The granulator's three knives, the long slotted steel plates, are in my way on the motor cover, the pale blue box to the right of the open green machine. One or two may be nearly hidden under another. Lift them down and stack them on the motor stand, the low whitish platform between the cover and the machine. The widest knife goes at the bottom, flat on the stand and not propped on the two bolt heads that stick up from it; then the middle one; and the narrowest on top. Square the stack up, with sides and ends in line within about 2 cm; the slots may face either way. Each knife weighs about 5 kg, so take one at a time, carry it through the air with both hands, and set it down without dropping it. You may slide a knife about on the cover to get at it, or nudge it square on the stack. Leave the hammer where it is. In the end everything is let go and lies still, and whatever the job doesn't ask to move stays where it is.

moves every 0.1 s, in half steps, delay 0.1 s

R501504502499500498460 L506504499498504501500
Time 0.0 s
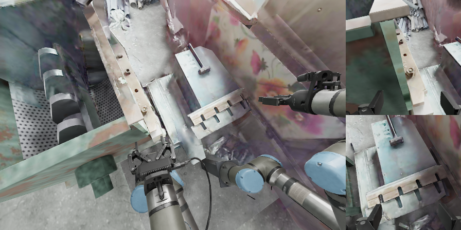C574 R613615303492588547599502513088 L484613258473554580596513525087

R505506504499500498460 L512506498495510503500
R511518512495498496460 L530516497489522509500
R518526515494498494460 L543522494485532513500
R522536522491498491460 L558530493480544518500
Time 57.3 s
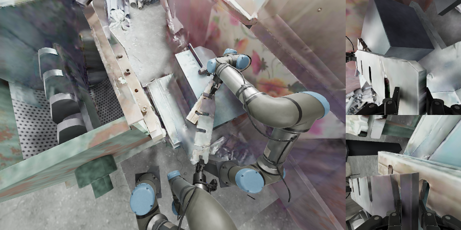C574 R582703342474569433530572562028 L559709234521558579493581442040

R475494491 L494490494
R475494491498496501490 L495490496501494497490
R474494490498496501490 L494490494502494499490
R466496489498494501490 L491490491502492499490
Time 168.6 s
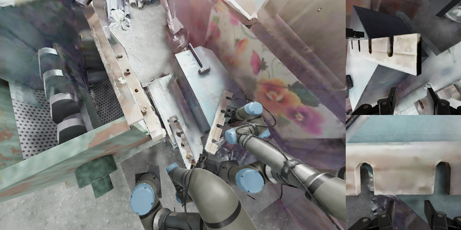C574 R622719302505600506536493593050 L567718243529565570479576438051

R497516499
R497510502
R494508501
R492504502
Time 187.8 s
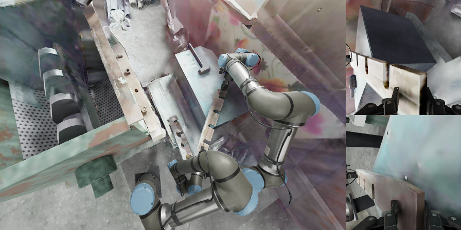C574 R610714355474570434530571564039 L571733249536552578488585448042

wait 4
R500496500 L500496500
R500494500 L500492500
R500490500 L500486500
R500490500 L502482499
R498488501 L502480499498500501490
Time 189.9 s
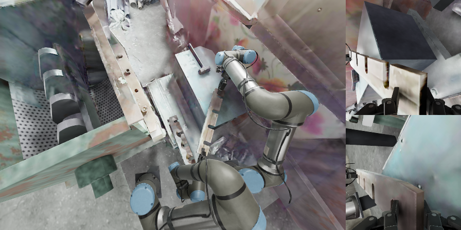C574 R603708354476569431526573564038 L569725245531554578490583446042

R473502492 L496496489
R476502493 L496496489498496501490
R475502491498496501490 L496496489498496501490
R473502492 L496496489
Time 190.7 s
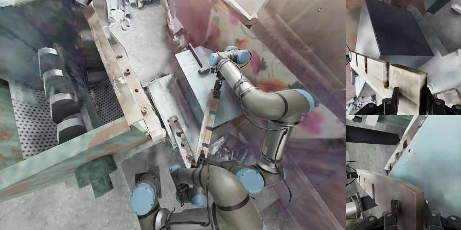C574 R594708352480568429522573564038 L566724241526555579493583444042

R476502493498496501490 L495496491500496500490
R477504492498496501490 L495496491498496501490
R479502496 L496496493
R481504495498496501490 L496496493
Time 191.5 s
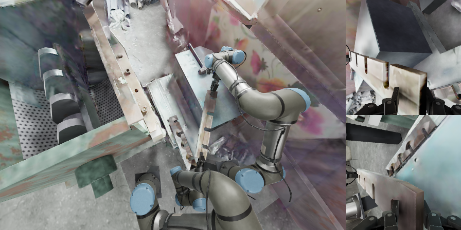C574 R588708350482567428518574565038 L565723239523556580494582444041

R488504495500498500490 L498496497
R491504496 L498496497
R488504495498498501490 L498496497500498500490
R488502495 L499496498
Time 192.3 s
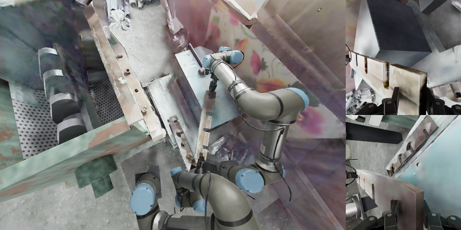C574 R585708349484567428517574565038 L564723237522556580495582443041

R493506495 L499498498
R493506495 L499498498
R493506495 L499498498
R491506496497498499490 L499498498
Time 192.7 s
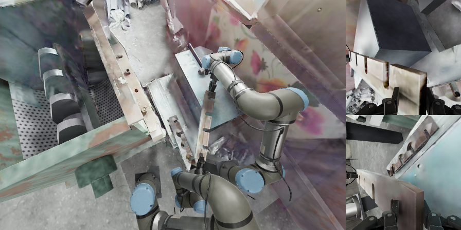C574 R584709349484567428517574565038 L564723237521557580496582443041

R491506496 L498498497500498500490
R494504497
R495504496
R494506497
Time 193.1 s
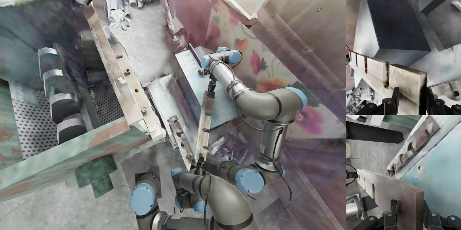C574 R583709349484567427516575565037 L563723236520557580496582443041

R493506495 L499498498
R493506495
R495504496
R496502497
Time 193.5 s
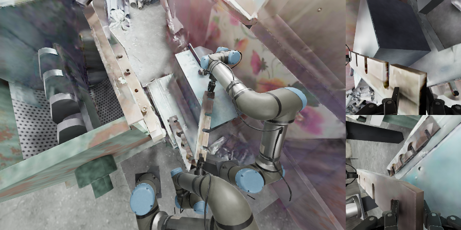C574 R583709349485567427516575565037 L563723236520557580496582443041

R496502497
R496502497
R496502497
R496502497
R496502497
R496502497
R491504496500498500490 L499498498500498500490
R488504495 L498498497
R481504495498496501490 L497498495500496500490
R481502495 L496496493501496502490
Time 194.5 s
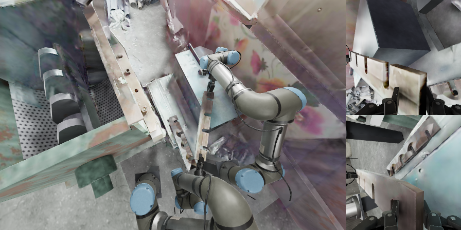C574 R582709348485567427515574565038 L563723236519557580497582443041

R475504491498494501490 L495496491499494503490
R475508491 L494496490
R469508490498494501490 L495498487498494501490
R468506488498494501490 L493498488
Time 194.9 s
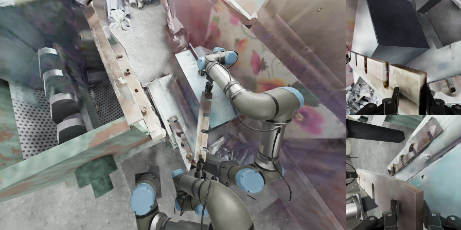C574 R578709347487567427513575565037 L562723234516558580497581442041

R475506491 L497498490
R477508492498496501490 L495498491500496500490
R474508490497496499490 L494498490500494500490
R471510489497494499490 L494498490500494500490
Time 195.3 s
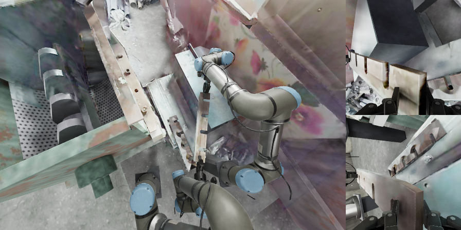C574 R573710346489566426511575565037 L561723232514558580499581442041

R472510491 L494498490498494501490
R471510489498494501490 L494498490
R471510489 L494498490498494501490
R469512490498494501490 L494500490
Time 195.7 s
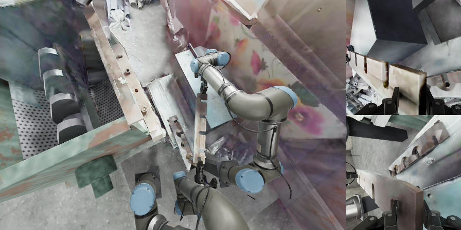C574 R568710344491566425508575565037 L560723230511559580501581441041

R471514489497494499490 L494500490500494500490
R471512489497494499490 L495500491
R473512488497494499490 L494500490500494500490
R473512488497494502490 L494500490498494501490
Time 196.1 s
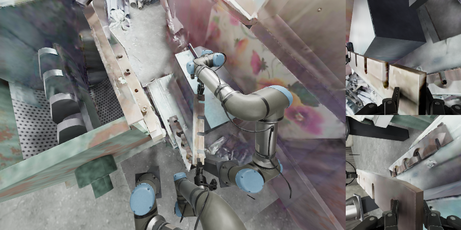C574 R564712343494565425506576565037 L559723228509559580502580441041

R473512488497494502490 L494500490498494501490
R474512490 L495500491500494500490
R473514488497496499490 L495502491500494500490
R473514488497496499490 L495502491
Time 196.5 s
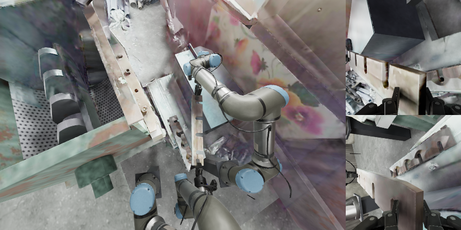C574 R559713341495564424504576564037 L558723227506560580504580440040

R471516489497494499490 L495504491498496501490
R472516486497494499490 L497504490499496503490
R472516486497494499490 L495504491499494503490
R474518487498496501490 L497504490
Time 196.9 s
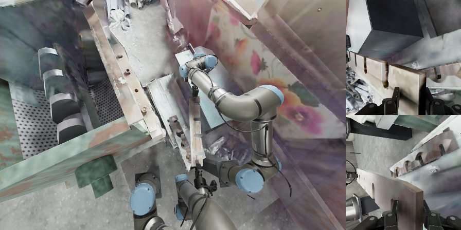C574 R554715340498564423502577564037 L557725225503561579505579439040

R474520487498496501490 L495506491500494500490
R475520489498496501490 L496506493
R474520487497494499490 L498508492500494500490
R476522486496494500490 L498508492
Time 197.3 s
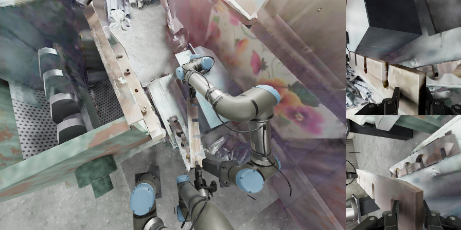C574 R550717338500564423499577564037 L556726223500561579507579439040

R476522486496494500490 L495510491498496501490
R479522487 L495510491499496503490
R476522486497496499490 L495512491499494503490
R478522485 L498512492
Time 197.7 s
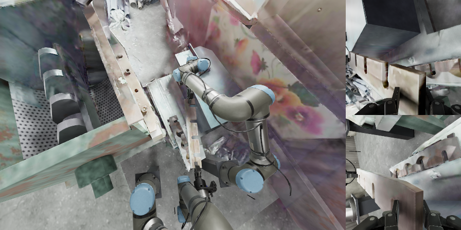C574 R546720337502563422497578563037 L555728221498562579508578439040

R479524487498496501490 L496512493500496500490
R478524485498496501490 L496514493498496501490
R478526485498494501490 L498514492
R480526484497494499490 L498516492499496503490
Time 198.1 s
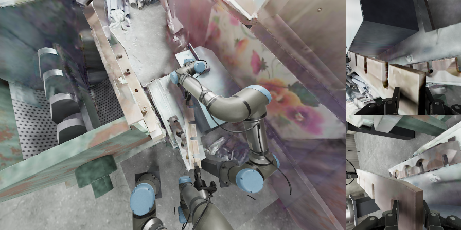C574 R542723335504563422495578562037 L555731220496563578510578438040

R481528486497496499490 L498516492
R481526486497496499490 L496516493501496502490
R481526486 L496516493501496502490
R481526486497496499490 L496516493499494503490
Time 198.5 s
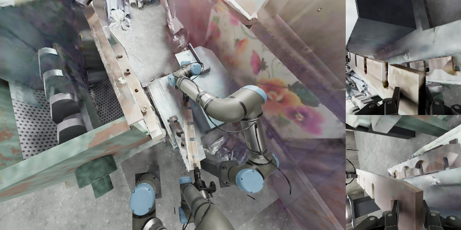C574 R539727333505562422493578562037 L554733218494563578511578438040

R482528487 L497516495
R483526486496496500490 L497516495
R486524487 L499516494500498500490
R485522485497496499490 L499514494
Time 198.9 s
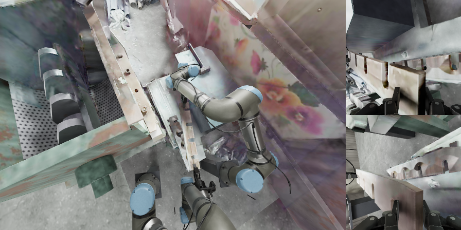C574 R536731331507561421491579561037 L554736217492563577512577438039

R489520488 L498512497500496500490
R490518490497496499490 L498512497
R491518489 L498512497499498503490
R490518490 L498512497
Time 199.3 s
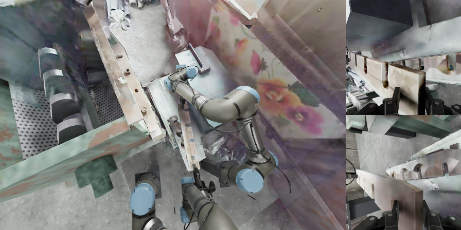C574 R534733330508561421491579560037 L554738216491563577514577438040

R491516489 L496510497499498503490
R492516491 L498508497
R492514491498498501490 L498506497
R495514491 L499506498
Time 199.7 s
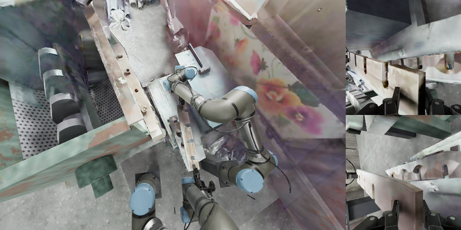C574 R533735330509561421490579560036 L554740216489564576514577438040

R493514492 L497508499
R496514493 L497506499501498502490
R495512491 L499506498
R495512491 L499504498
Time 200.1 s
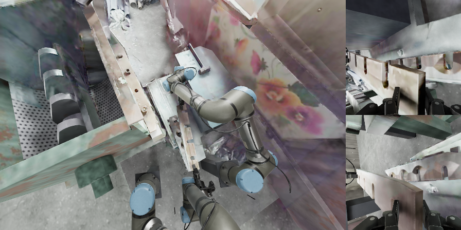C574 R532736329509561421489579560036 L554741215489564576514577438039

R500500500 L500500500
R500500500500500500490 L500500500500500500490
R506492503 L500490504
R510490506 L501482506
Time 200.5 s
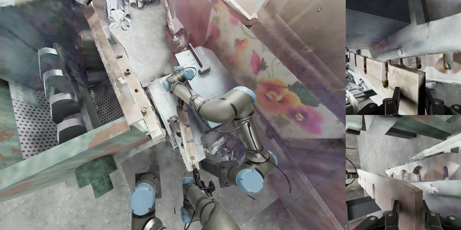C574 R532736329509561421489579560036 L554741215489564576515577438039

R514480508 L500482504
R510486506 L500490500
R510486506 L498490501
R509484509 L499490503
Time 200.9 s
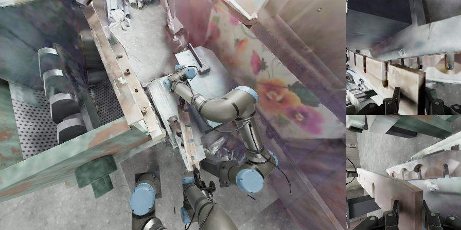C574 R534733330509561421489579560036 L554739216489564576515577438039

R513478511 L500482504
R518470513 L499478507
R515478510 L498472508
R509486509 L497482506
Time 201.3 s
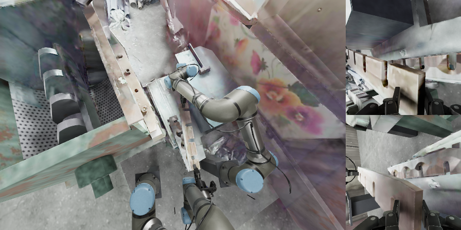C574 R536730332509561421489579560035 L554736217489564576515577438039

R504492503 L497492504
hold
hold
hold
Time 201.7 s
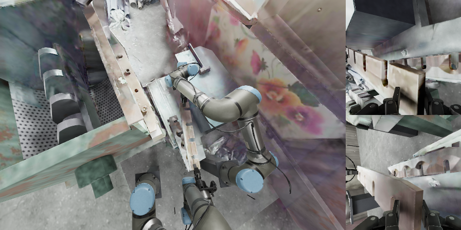C574 R537728333509561421489579560035 L554735217489564576515577438038

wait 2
R498506497 L500502500
R495510496 L499504498
R493516495 L501510497
R491518491498498501490 L500514496500498500490
R488526491 L502518495
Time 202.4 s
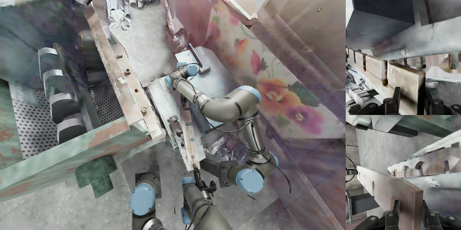C574 R536729332509561421489579560035 L554736217489564576515577438038

R487528489498496501490 L501520493498496501490
R486534487 L498524492
R486534487497496499490 L500526491
R490526490 L498520492498498501490
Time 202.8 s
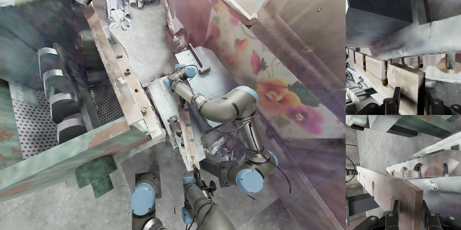C574 R534733331510561421487579560035 L554739216487564575516576437038

R490526490 L501520493
R489526488498498501490 L498520492498496501490
R487530489 L499522494
R486530487498496501490 L501522493
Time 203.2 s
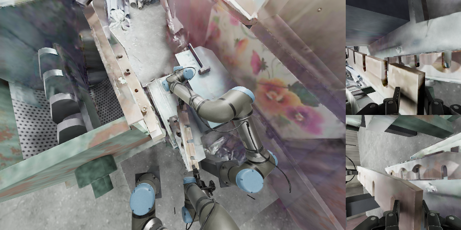C574 R532737330511560421486580559035 L554743215486565575517576437038

R487532489 L498524492499498503490
R486530487 L498524492
R487530489498496501490 L498524492499496503490
R486530487 L499524494
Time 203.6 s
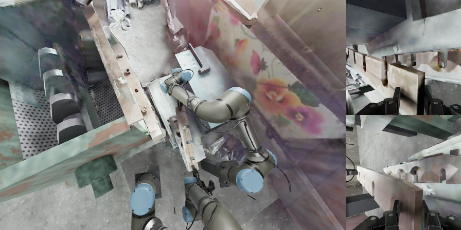C574 R530742328512560421485580559035 L554746213484565574517576437038

R487530489 L501522493498496501490
R487530489497496499490 L499524494
R486534487 L501524493498496501490
R486530487 L501524493
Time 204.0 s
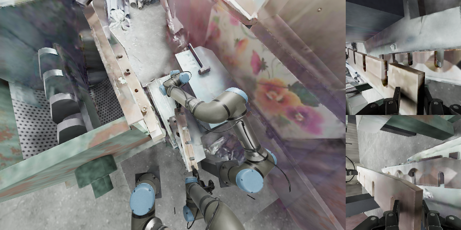C574 R528746327513560421483580558035 L554750213482565574518576437038

R489530488498496501490 L501522493498496501490
R488530486 L501524493
R489530488 L501524493498496501490
R489530488499496498490 L502524495
